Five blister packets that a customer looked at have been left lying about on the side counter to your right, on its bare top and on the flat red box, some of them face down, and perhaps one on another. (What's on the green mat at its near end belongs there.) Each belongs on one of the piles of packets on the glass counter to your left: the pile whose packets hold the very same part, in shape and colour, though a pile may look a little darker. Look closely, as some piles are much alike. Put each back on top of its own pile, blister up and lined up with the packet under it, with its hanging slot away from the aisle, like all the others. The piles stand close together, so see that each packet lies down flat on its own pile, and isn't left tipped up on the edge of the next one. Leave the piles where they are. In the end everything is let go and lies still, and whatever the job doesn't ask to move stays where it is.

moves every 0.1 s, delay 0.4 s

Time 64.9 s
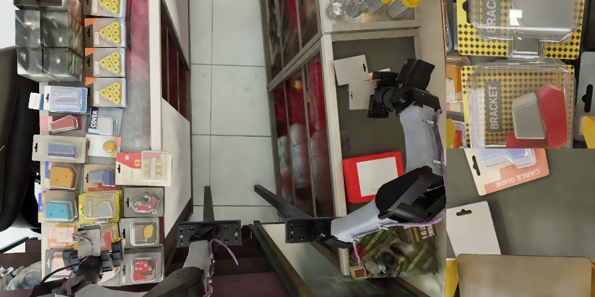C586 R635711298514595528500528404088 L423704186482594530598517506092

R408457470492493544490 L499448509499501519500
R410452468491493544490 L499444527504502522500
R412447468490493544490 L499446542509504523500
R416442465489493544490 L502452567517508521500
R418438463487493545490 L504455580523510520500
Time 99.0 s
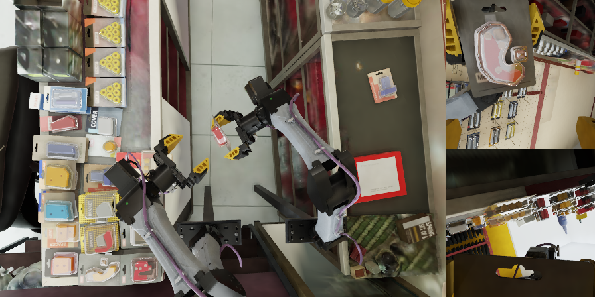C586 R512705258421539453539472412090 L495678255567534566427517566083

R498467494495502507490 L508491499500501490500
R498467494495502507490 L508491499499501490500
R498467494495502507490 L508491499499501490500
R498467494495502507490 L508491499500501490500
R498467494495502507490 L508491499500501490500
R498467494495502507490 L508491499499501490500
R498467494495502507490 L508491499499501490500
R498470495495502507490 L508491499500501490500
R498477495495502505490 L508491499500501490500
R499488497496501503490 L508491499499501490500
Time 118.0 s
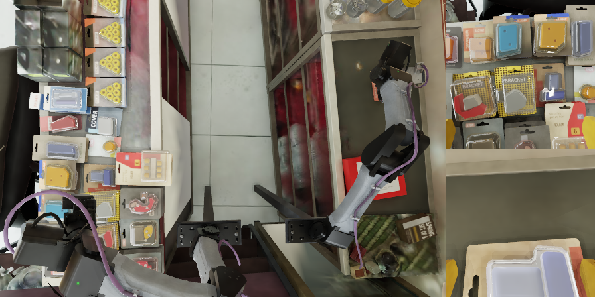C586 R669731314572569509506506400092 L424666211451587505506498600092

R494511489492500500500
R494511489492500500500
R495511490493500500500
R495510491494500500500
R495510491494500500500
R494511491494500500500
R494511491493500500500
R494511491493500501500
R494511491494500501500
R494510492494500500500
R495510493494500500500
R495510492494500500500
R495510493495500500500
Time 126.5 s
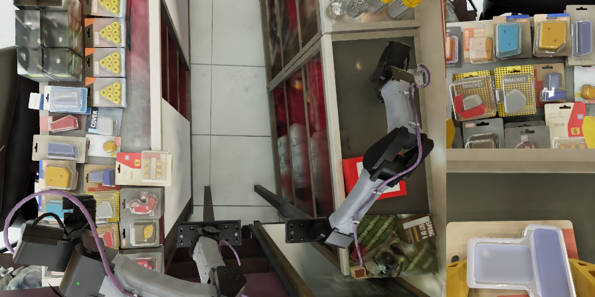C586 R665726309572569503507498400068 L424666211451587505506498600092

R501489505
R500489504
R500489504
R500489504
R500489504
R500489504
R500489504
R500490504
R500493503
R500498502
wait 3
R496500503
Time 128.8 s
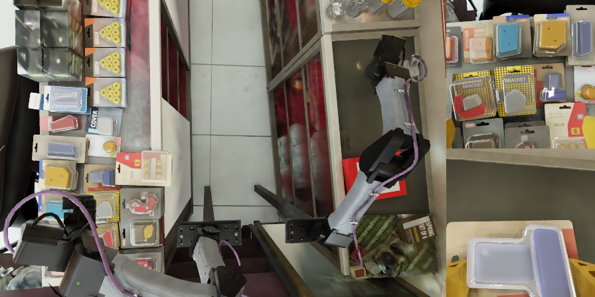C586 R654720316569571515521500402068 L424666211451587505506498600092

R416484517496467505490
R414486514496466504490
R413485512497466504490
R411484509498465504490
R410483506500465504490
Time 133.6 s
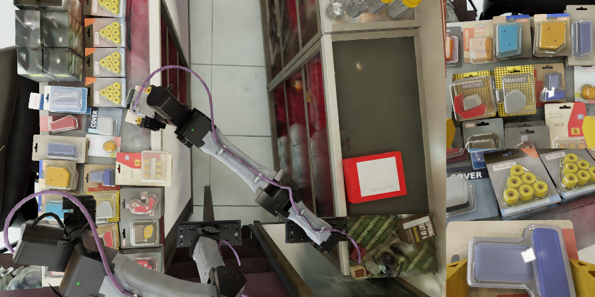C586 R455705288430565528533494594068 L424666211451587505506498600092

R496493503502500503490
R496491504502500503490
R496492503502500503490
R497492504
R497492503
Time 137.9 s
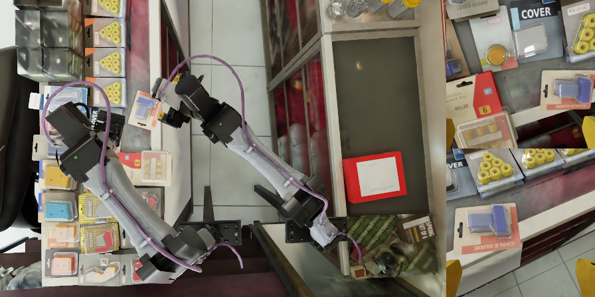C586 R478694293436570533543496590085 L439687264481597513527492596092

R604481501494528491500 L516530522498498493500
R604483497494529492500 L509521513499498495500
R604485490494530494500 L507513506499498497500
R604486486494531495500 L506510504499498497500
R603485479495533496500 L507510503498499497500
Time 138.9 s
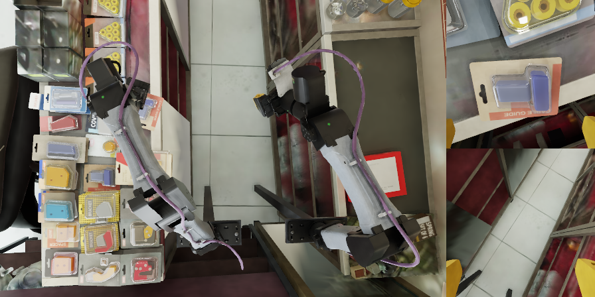C586 R548684298472582550585497552085 L450705286493599510532493595092

R548494466497523500500 L507510502498500497500
R533499473497517500500 L507511502498500497500
R521502480496511499500 L507511502498500497500
R516505483496508498500 L507510502498500497500
R514503485496507497500 L507511502498500497500
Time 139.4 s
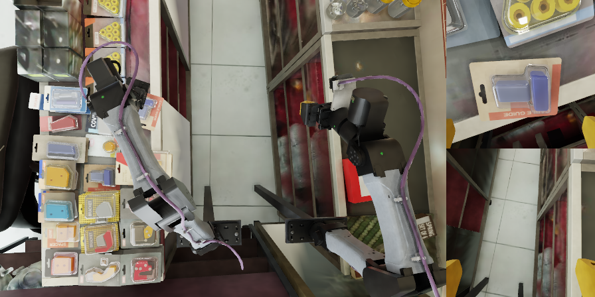C586 R580677287490581558599501516085 L450705286493599510531493595092

R512502485497506497500 L507511502498500497500
R512502485497506497500 L507511502498500497500
R512502485497506497500 L507511502498500497500
R512502485497506497500 L508511501497500497500
R512502485497506497500 L507510501498499497500
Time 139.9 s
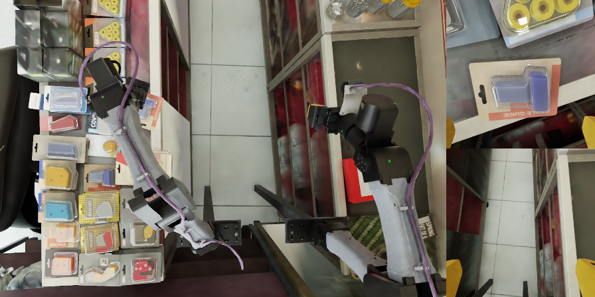C586 R585676284493581559600503507085 L450705286493599510531493595092

R512502485497506497500 L506507501
R512502485497506497500 L504503500
R510501487497505497500 L503503500
R508500492498503498500 L503503500
R505501496 L503503499
R503502498 L503503499
R502501498 L503503499
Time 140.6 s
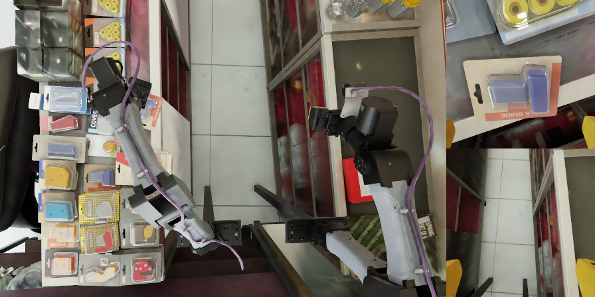C586 R587676282496582558600502504085 L451707286495599509531493595092

R501501498 L503503499
R501501499 L503503499
R501501499 L502503499
R501501499 L502503499
R501501499 L502503499
L502503499
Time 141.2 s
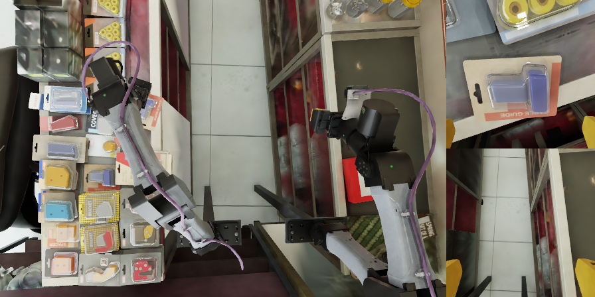C586 R588676280498582557600501502085 L451707286495599509531493595092

L502503499
L502503499
L502502499
L501502499
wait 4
L499503501
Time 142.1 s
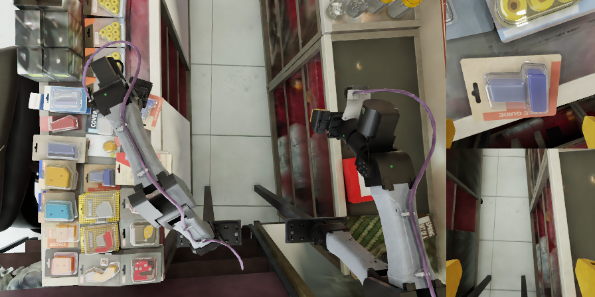C586 R588676280498583556600501502085 L452707287496600509530493595092

L499506502499500500500
L499515503497501499500
L499523505496502498500
L498526506496502498500
L498525505496502498500
L498517504498502499500
L497511505499502499500
L497505504
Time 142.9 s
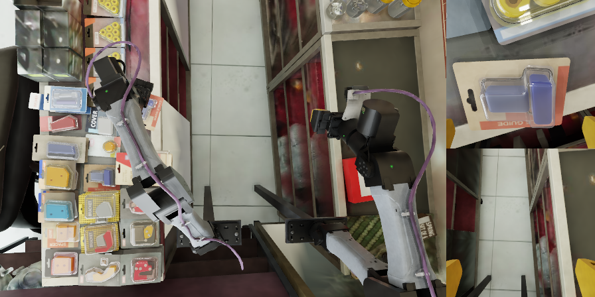C586 R588676280498583556600501502085 L452714287498600504531496595092

L498502504
L499499502500502500460
L498498502500502501460
L498498501500502501470
L499498500500502500478
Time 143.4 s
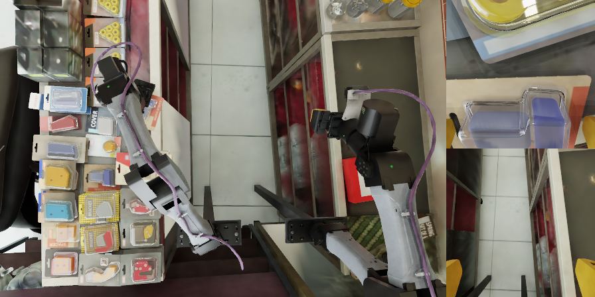C586 R588676280498583556600501501085 L452721288500600500531500595092

L499498500500502500478
L499498500500502500478
L498489502502502502490
L498479503504502503490
L498472502505502503490
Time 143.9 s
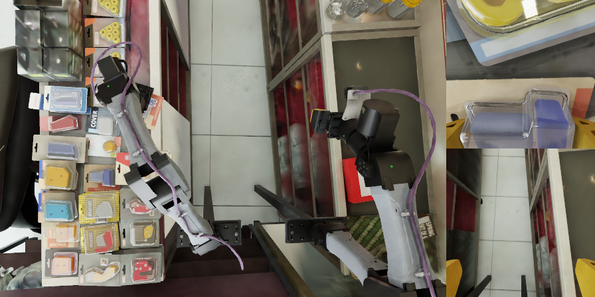C586 R588676280498583556600501501085 L452721288500600500531500595067

L498466501506502504490
L499459500508502505490
L499453499509502505490
L500456499508502505490
L500464499506502504490
L501475497504502503490
L501480496503502502490
L501481496503502502490
L501480497503502502490
L501480497503502502490
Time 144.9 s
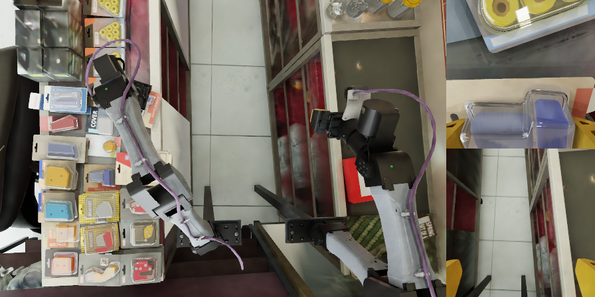C586 R588676280498583556600501501085 L451713289497600506531495595067

L501479497503502502490
L501479497503502502490
L501479497503502502490
L501479497503502502490
L501479497503502502490
L501481497503502502490
L501487497
L501495497
L501502497
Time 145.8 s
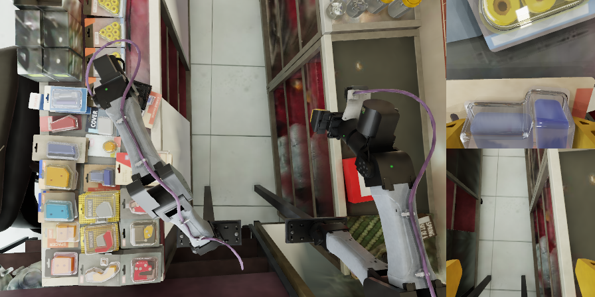C586 R588676280498583556600501501085 L452712289497600507531495595067

L501503498
L500503498
L500503498
L500502498
L500503498
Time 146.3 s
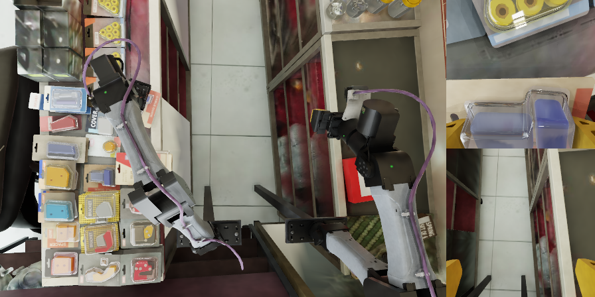C586 R588676280498583556600501501085 L452708289495599510533492594067

L500502498
L500502498
L500503498
L500502498
L500502498
L500503498
L499499496499502501490
L498496495499504502490
L492483486500513506490
L486470479501521510490
L474456467501531515490
L462448459501538520490
L450454447497541522490
L446464441494542522490
L446478439490542519490
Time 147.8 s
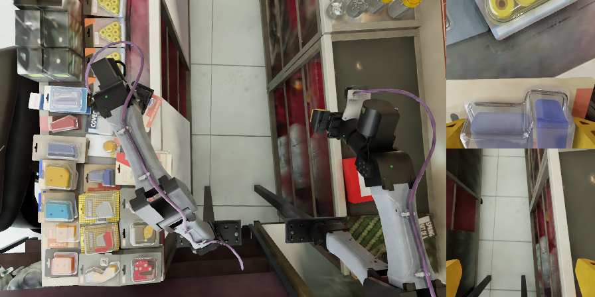C586 R588676280498583556600501501085 L452703285494599511546493588067

L446488438487542517490
L451501437485542513490
L457509435484543509490
L468521441484542503490
L477529448485541499490
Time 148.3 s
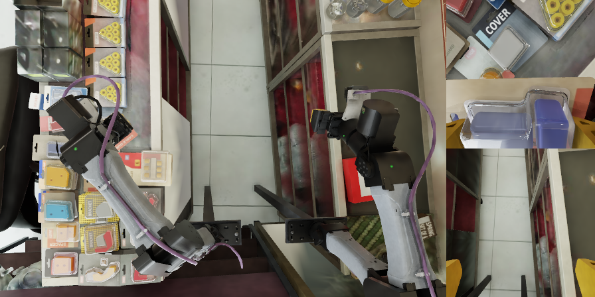C586 R588676280498583556600501501085 L437687266482597517578504563067

L487533464488535495490
L493535476491528493490
L495530490494519493490
L497530496496511493490
L498526499497506494490
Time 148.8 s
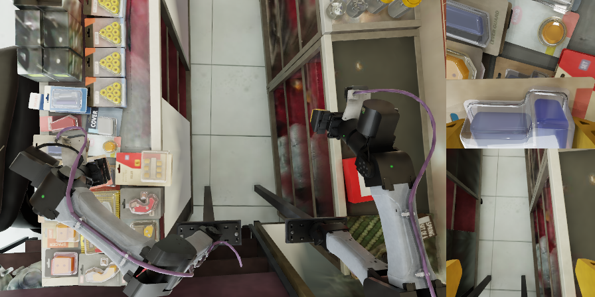C586 R588676280498583556600501501085 L421691238482598507597516516067

L498521499498502495490
L498518499499501496490
L497518499499500496490
L497518499499500496490
L497518499499499496490
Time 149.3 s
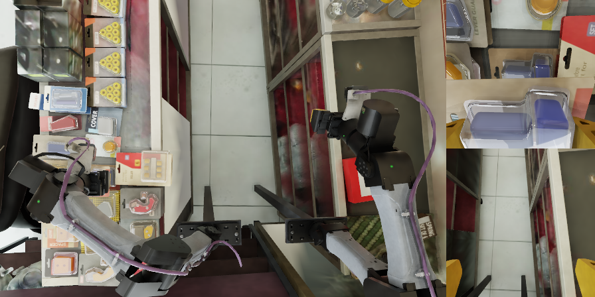C586 R588676280498583556600501501085 L420695234487599504599513495067

L497518499499499496490
L497518499499499496490
L497517499499499496490
L497517499499499496490
L497517499499499496490
L496517500500499497490
L496517500500499497490
L497515499500499497490
L497512499
L497511500
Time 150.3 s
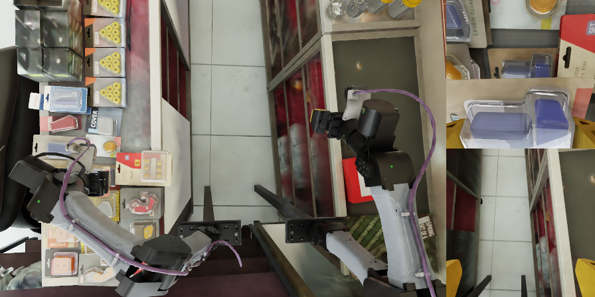C586 R588676280498583556600501501085 L420696234487599504599513494067

L497512500
L497512500
L497511500
L497512500
L497512499
L497512500
L497512500
L497512500
L497512499
L499512501499499497490
L501512501498500497490
L502519504497499495490
L502527506496498493490
L501532504495497492490
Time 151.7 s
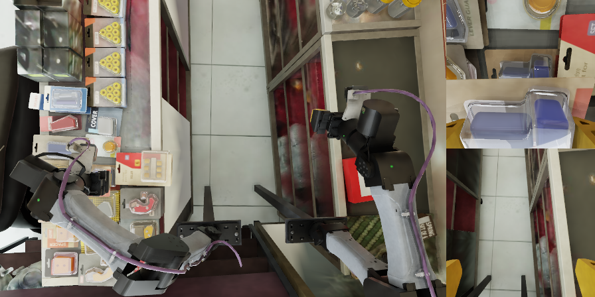C586 R588676280498583556600501501085 L420698234489599504599511494067

L501531503496497492490
L500523503497497495490
L499517503498497496490
L498512503498497498490
L498509503499497498490
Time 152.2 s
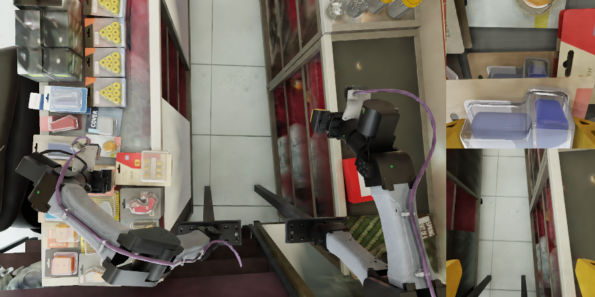C586 R588676280498583556600501501085 L421706233497600499600503494067

L498506503499497499490
L498506503499497499490
L498506503499497499514
L498506503499497499513
L498506503499497499511
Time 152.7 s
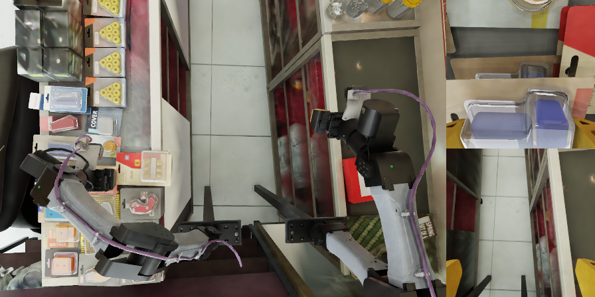C586 R588676280498583556600501501085 L421710233500600497600500495067

L498503503
L499501502
hold
L501498501
L500496501500501501500
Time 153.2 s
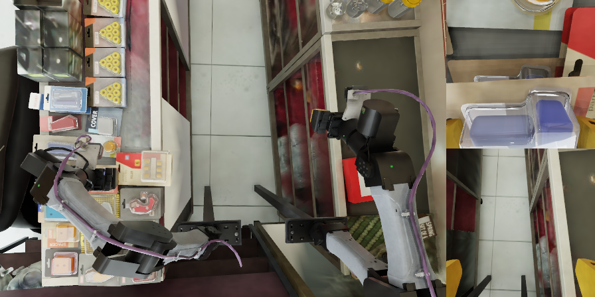C586 R588676280498583556600501501085 L421712233501600496600499497078

L500486501502501504500
L499476501503501506500
L498461499505498510500
L498445498508495514500
L497432492510483518514
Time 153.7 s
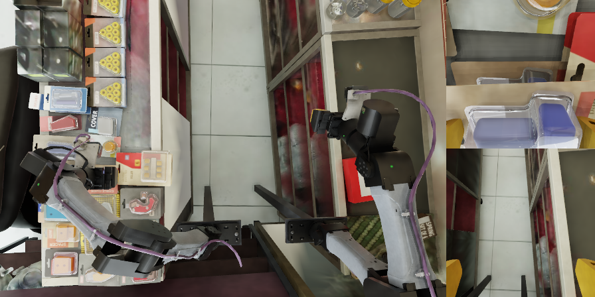C586 R588676280498583556600501501085 L421712234501600496600499498078

L497428485511472519514
L499434476513457517508
L500440468514447514500
L502445461517440512500
L505446458518437512500
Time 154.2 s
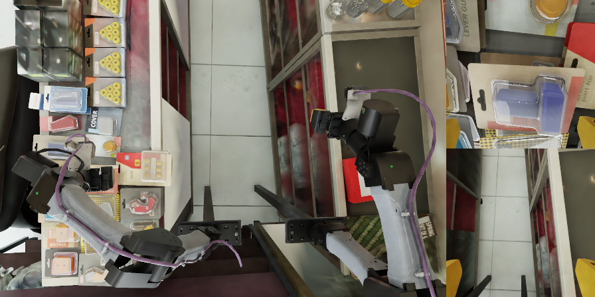C586 R588676280498583556600501501085 L420702235492600502600508503085

L510449455520436512500
L512451454521435512500
L513460455519442510500
L513467459517448509500
L511479467512462506500
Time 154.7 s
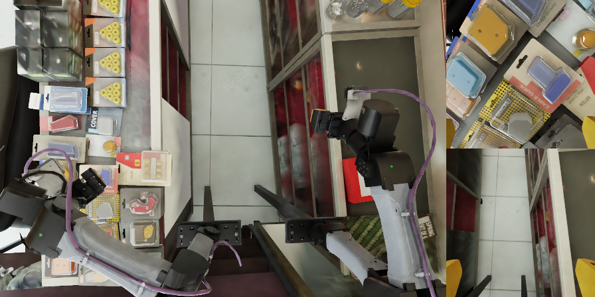C586 R588676280498583556600501501085 L418677226468594511573517566092

L510487475508473504500
L508491481504484503500
L508494485501490503500
L507493487499494503500
L507492487499495503500
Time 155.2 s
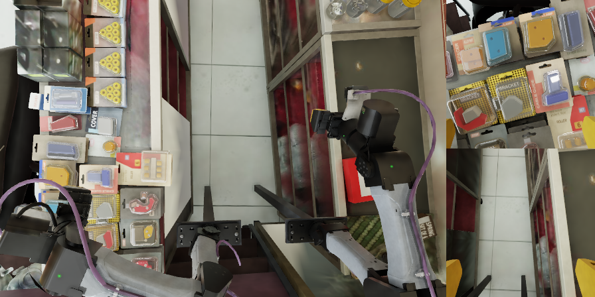C586 R588676280498583556600501501085 L420665216455589508523503597092

L506491488498496504500
L506491488498497504500
L506491488498497504500
L506491488498498504500
L506491488498498504500
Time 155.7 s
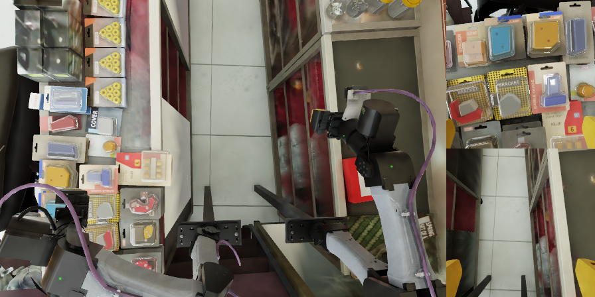C586 R588676280498583556600501501085 L421665214455589506511499599092

L506491489498498504500
L506491489498498504500
L506491488498498504500
L506491488498498504500
L506491488498498504500
L506492488498498504500
L506491489498498504500
L505492490498498504500
L503494492498499503500
L503495492498499502500
L503495493
L503495493498499502500
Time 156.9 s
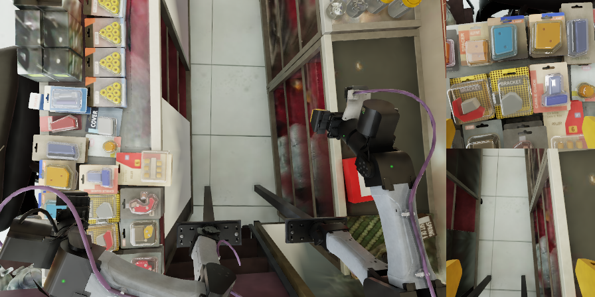C586 R588676280498583556600501501085 L421664213454588506510499600092

L503495493498499502500
L503495493498499502500
L503495493499499502500
L503495493499499502500
L503496493
L503496494
L503497495
L503497495
L503497495
L503497495
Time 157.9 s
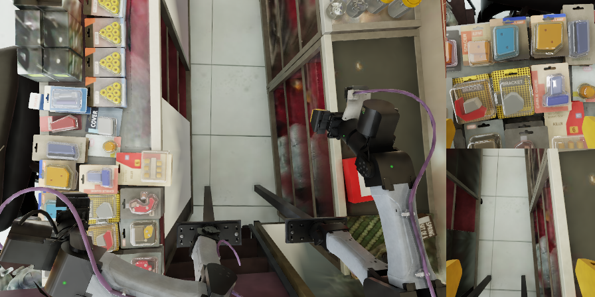C586 R588676280498583556600501501085 L421664212453588505509499600092

L503497495
L503497495
L502497496
L501499497
hold
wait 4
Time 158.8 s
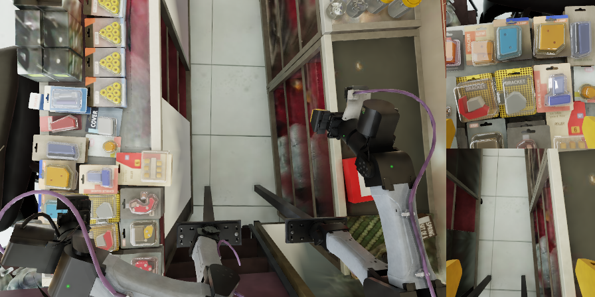C586 R588676280498583556600501501085 L422663211452588504508499600092

done
